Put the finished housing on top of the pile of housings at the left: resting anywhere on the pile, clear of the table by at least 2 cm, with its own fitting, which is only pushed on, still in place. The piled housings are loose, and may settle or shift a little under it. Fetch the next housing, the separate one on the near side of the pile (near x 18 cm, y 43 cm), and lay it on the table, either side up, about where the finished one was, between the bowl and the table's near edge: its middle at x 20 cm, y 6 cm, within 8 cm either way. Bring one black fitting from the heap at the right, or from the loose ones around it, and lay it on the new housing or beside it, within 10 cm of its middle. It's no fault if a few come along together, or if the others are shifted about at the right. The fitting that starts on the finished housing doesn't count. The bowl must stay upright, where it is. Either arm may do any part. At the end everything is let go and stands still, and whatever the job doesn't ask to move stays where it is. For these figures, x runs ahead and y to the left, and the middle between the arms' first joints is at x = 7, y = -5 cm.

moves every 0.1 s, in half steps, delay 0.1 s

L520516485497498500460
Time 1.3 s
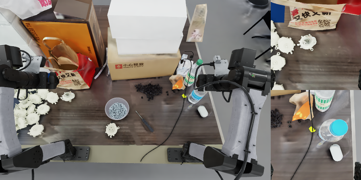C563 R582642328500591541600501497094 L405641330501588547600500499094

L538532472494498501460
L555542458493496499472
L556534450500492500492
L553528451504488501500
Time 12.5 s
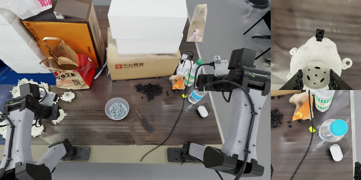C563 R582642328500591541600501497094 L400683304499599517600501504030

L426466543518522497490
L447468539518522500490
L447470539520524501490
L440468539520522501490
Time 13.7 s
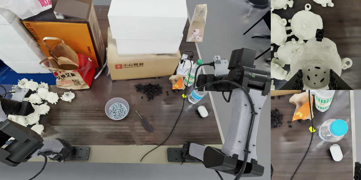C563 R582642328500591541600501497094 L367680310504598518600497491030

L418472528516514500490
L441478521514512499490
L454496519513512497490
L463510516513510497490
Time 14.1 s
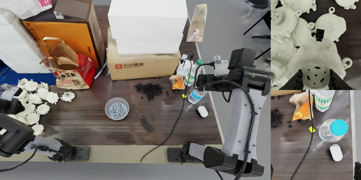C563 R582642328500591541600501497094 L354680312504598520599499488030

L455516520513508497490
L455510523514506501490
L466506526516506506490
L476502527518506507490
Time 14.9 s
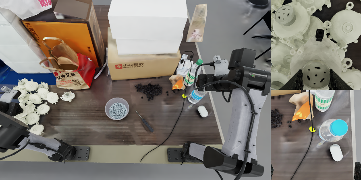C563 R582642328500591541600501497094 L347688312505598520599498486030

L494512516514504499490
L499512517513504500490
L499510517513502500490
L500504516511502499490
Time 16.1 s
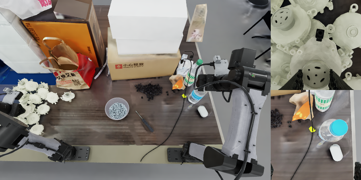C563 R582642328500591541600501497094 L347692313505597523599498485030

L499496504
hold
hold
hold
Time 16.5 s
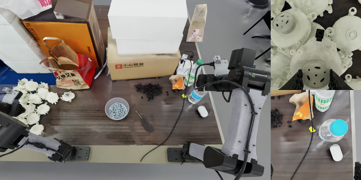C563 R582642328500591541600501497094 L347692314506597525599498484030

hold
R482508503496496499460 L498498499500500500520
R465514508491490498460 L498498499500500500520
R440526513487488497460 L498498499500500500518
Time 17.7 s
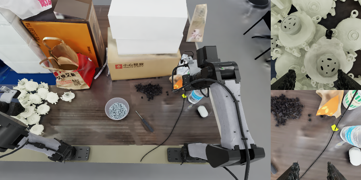C563 R561650331495595530599500514035 L345689315504596526599500484049

R451534522492498494500 L518460484497488497500
R451536522492498494500 L525456476497476495500
R459530518494498495500 L523456478497476497500
R451538519492496494500 L527448468498466499500
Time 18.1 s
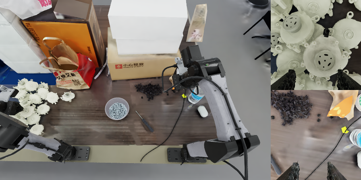C563 R552655333496597525598500519035 L346685314505597526599498488049

R449540521492496494500 L532446461499458502500
R458534517492496494500 L528456463499464502500
R454542519492496494500 L538472454496458499500
R452544520492496494500 L544490443493454496500
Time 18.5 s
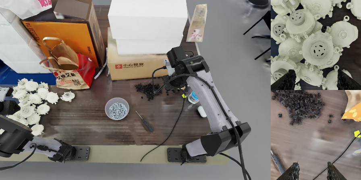C563 R543661335496598520597499524035 L348678311499596529600500503049

R460534517495496493500 L537500448491460495500
R455542517492494494500 L533498447493458499500
R452546520492494494500 L533498444494454501500
R460536517495496493500 L529502452494460501500
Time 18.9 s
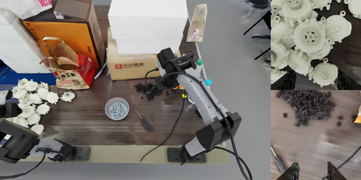C563 R536667336497599515596499528035 L354677305497596528598497520049

R455542520495494493500 L527502452495458503500
R451544522495494496500 L527510452493454505500
R461534520498494496500 L523514457493460502500
R455544520495492496500 L518516456495456506500
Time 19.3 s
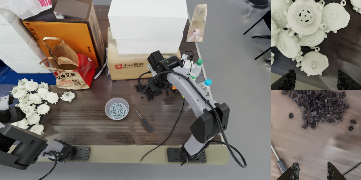C563 R529675338498600509594499533035 L360678299495597525593495538049

R452546520495492496500 L516520456496452507500
R459536518497494497500 L515520460495460506500
R458546517494492498500 L509522464495458509500
R460542517496492499500 L503526468495458509500
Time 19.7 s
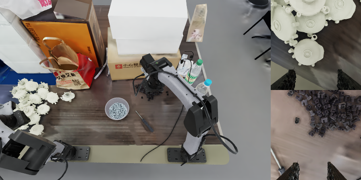C563 R523683339500600505593498537035 L365681294492597523584494553049

R462542515496492499500 L505532468495460509500
R461540512493490499500 L502526473495460509500
R464534509493490499500 L495520478495462512500
R470528509494490501500 L492518481495464512500
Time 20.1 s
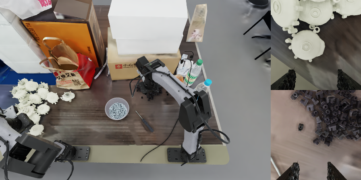C563 R519690341502600502592497540035 L368686291489597520575494566049

R473524504494490501500 L493516484497470510500
R477520502494492501500 L491514485497474510500
R477518502494490501500 L493512486497474510500
R477518502493490499500 L493510486495472512500
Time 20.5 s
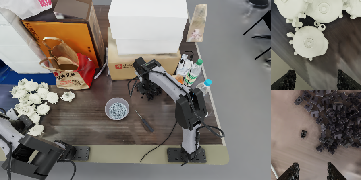C563 R517694342502600501591497542035 L369688289487597518566494575049

R477518499493488499500 L493510486495470512500
R478518498490488500500 L493510489495470512500
R483516496490490500500 L493510489495476512500
R485510496493492499500 L492506491497482510500
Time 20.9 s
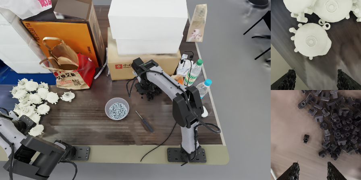C563 R515696343502600500589498545035 L370690288485597516557495582049

R489506491493494499500 L491502492497488510500
R492504488493494499500 L489500494495492512500
R493504489493494499500 L491500492495494512500
R493504489493496499500 L491500492495494512500
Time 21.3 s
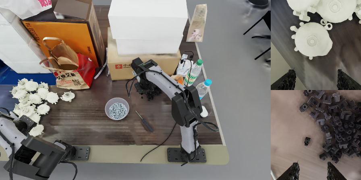C563 R515697344502600499589498546035 L370690288484597515553496585049

R492504491493496499500 L492500494498496509500
R493504489493496499500 L494500495498496506500
R499502489494498498500 L497500497
R505502488494498498500
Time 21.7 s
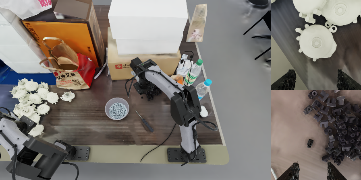C563 R513697344502600499588499547035 L369690287479597514551499586049

R504500493
R503500497
hold
hold
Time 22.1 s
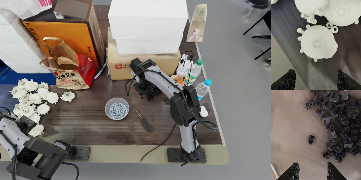C563 R513697342502600496588500548035 L368690287479597513551500586049

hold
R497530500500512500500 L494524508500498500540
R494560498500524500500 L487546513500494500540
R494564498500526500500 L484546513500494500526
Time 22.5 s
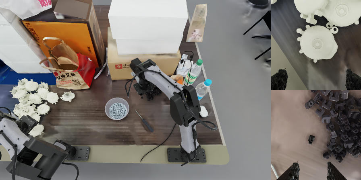C563 R514699342503600496589499546035 L369693288479597513550499586087

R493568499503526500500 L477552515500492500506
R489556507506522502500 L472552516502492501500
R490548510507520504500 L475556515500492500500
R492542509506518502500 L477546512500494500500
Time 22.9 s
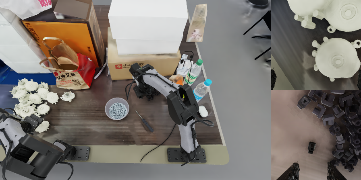C563 R513706341504600494592499538035 L367700289479597512548499588092

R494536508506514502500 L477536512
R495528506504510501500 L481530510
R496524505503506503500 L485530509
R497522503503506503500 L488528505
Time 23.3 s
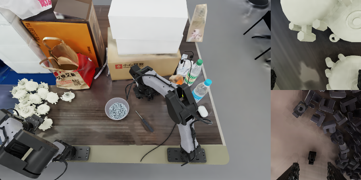C563 R513710342503600495594499534035 L365705290478597513546499589092

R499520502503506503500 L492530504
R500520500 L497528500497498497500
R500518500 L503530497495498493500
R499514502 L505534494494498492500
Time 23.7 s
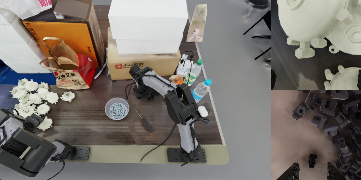C563 R513711342502600495594499534035 L362707292475596515546498589092

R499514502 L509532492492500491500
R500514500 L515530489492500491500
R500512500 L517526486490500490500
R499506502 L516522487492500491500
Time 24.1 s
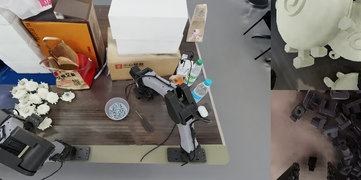C563 R513712341502600495595499532035 L362709292474595515545499589093

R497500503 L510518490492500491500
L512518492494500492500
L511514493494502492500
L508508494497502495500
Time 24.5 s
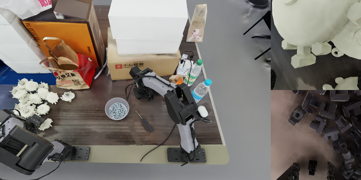C563 R512713342502600496595500531035 L362710292476596513545499589093

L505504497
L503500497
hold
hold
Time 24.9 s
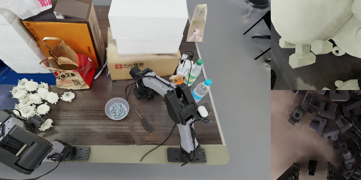C563 R512713342502600496595500531035 L363711292477597512545499589093

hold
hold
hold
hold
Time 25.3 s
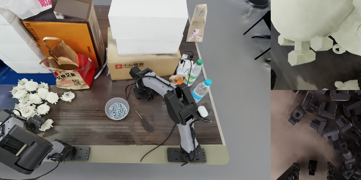C563 R512713342502600496595500532035 L363711291478597512545500589093

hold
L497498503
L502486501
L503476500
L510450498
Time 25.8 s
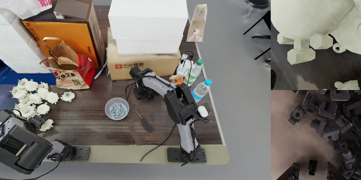C563 R512713342502600496595500532035 L364711291479597511546500589093

L510426498
L525400505505500507500
L542392509503502505500
L557418513
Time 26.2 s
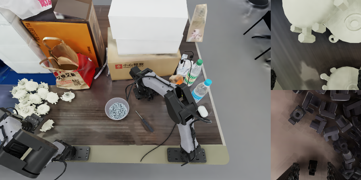C563 R512713342502600496595500532035 L365701291478597512547500588093

L556446510500500497500
L549472504
L534476502500494500500
L519474505503494505500
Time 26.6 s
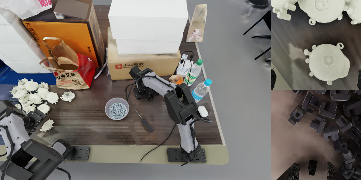C563 R512713342502600496595500532035 L374694294481597512552499586093

L511472509504494508500
L507474511504494508500
L507476511504496508500
L507478511505496509500
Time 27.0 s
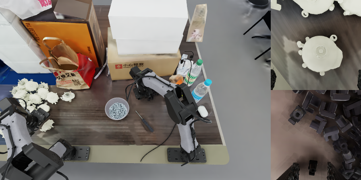C563 R512713342502600496595500532035 L378693295482598511553500585093

L507478511505496509500
L502478510506494508500
L498480506506494508500
L492480504506492508500
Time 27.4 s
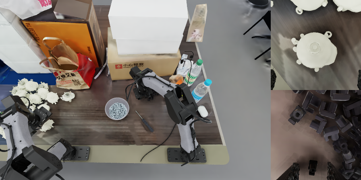C563 R512713342502600496595500532035 L380693296483598511554500584093

L492480504505494509500
L491480505507494511500
L491480505507494511500
L491482505506496508500
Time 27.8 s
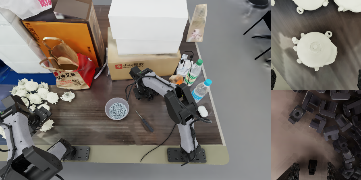C563 R513713342502600496595500532035 L380692296481598511553500585093

L492488504503496505500
L496496502
hold
hold
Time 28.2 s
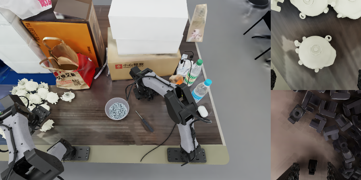C563 R513713342502600496595499532035 L379690296478597513551500586093

hold
L502526501493496496500
L500552503485492493500
L499574502479488491500
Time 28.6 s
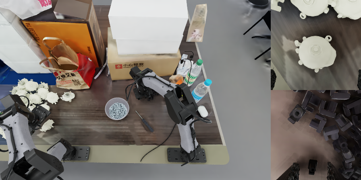C563 R513713342502600496595499532035 L379691297478597512550501586093

L496582499479486491500
L494574498484486494500
L492556501490490497500
L493550499493492499500
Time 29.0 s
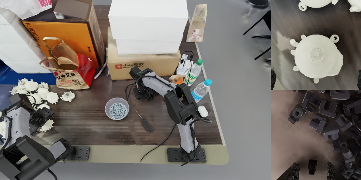C563 R513713342502600496595499532035 L379700297483598501546507589093

L494546498494494498500
L498544496494496498500
L498542496494498498500
L498540493494498498500
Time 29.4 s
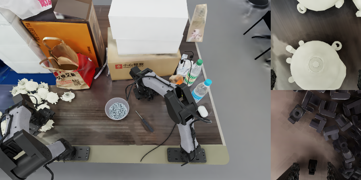C563 R513713342502600496595499532035 L378704297483598499543509590093

L501534493494498498500
L501534493495498496500
L500536490495498496500
L502534488495500496500
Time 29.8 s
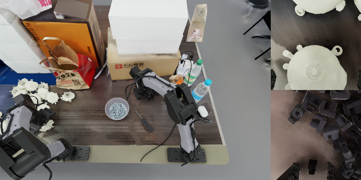C563 R513713342502600496595500532035 L378706298482598499543509590093

L505530488494500495500
L503524490495500496500
L503524490495500496500
L505522488495500496500
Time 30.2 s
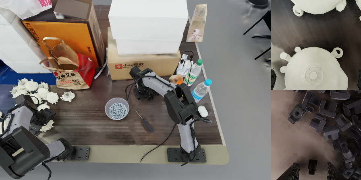C563 R513713342502600496595500532035 L377707298482598499543509590093

L506522487494500495500
L505518488494500495500
L502512494
L500506497
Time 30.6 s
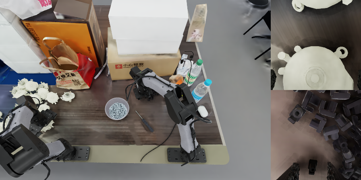C563 R513713342502600496595500532035 L378709297484599497543510590093

hold
hold
hold
hold
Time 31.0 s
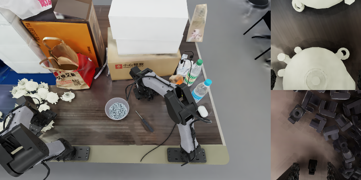C563 R513713342502600496595500532035 L378710297484599497543510590093

R500500500500500500466 L501500498500500500460
R500500500500500500466 L501500498500500500460
R502500501500500500486 L501500498500500500460
R500500503500500500492 L501500498500500500460
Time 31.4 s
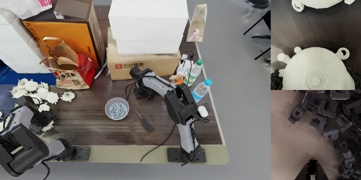C563 R513713342502600496595500532008 L378710297484599497543510590074

R500500500500500500492 L501500498500500500460
R500500500500500500492 L500500500500500500460
R500492500 L500482500
R500484500 L500464500
R499468502 L503434503
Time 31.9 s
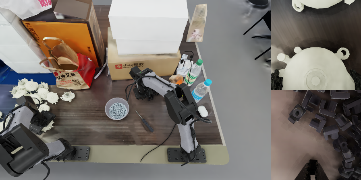C563 R513713342502600496595499532008 L378710296484599496543510590074

R499452504 L508402506
R495436506503496500492 L530382517511514506490
R495426506504494501492 L558382521515528507490
R497430497502486501492 L587412520515534504490
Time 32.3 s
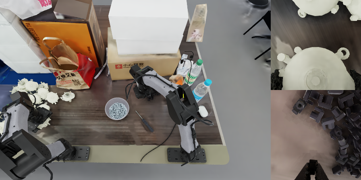C563 R513707341502600495595499532008 L379698299481598500547509588074

R499440489500482500492 L594440518513532503490
R500452484500480500492 L587460517513524500490
R498458477500478500492 L584468520514520501490
R497460475500476500492 L584474520516520503490
